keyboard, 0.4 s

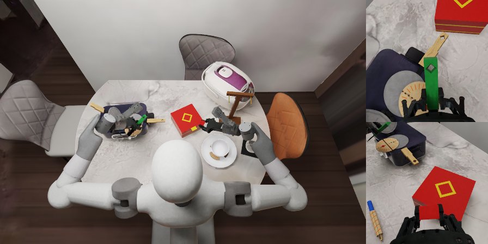R 108 984 510, -78 47 42, 47 0 88, 30. L -270 995 521, 37 81 45, 65 12 -75, 20. Camera 1202, -1 88 47, 100 1 0

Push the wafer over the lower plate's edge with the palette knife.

R> d65 r3 k2 q1 l4 x12 L> a20 f65 s75 k13 e10 j11 x14
